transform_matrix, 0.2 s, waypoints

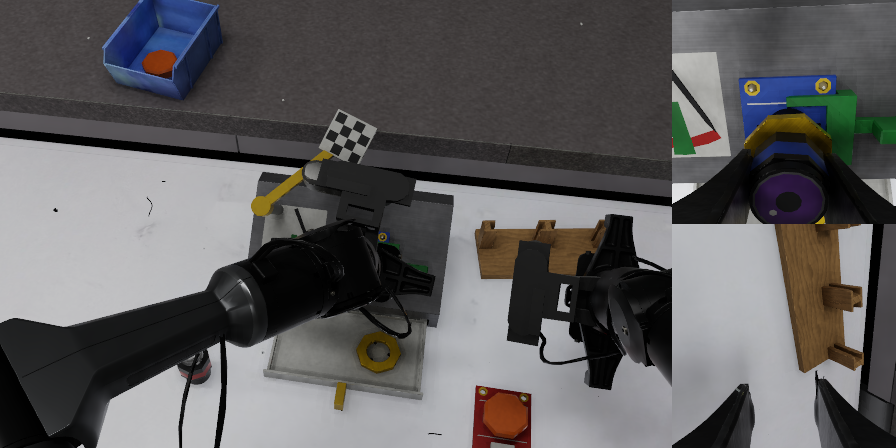R 429 -232 112, 57 1 -82, 82 2 57, 31. L 427 5 111, 57 1 -82, -6 -100 -5, 34. Camera 18 -46 758, 57 10 -81, 18 -98 0
right matrix: -0.021 0.821 0.571 0.429 1.000 0.015 0.014 -0.232 0.003 0.571 -0.821 0.112; gripper: 0.031
left matrix: 0.820 -0.063 0.569 0.427 -0.082 -0.997 0.008 0.005 0.567 -0.053 -0.822 0.111; gripper: 0.034

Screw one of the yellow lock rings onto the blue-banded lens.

right matrix: -0.020 0.820 0.572 0.429 1.000 0.014 0.015 -0.232 0.004 0.573 -0.820 0.112; gripper: 0.030
left matrix: 0.725 -0.376 0.578 0.428 -0.480 -0.877 0.032 0.005 0.494 -0.301 -0.816 0.108; gripper: 0.000
